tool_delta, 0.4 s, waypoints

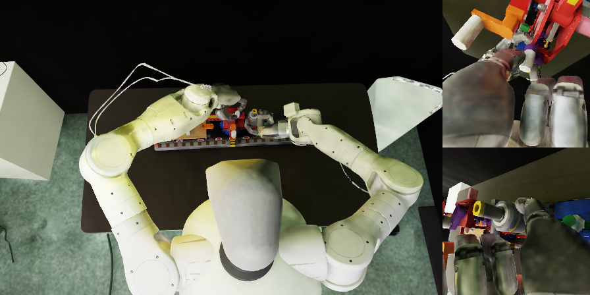R 106 1140 510, -54 35 77, 82 0 57, 40, tips -35 -72 201, -32 -121 202, -15 -76 99, 4 -80 92, 22 -87 79. L 42 1078 489, 30 94 -17, 49 0 87, 14, tips -31 92 191, -30 114 191, -12 79 97, 5 80 91, 24 86 80. Camera 1301, -1 95 32, 100 1 0

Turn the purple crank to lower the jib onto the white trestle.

R500500500500500500488t500501500i500500500m500500500r500500500 L505501498500500500489t500500500i500500500m500500500
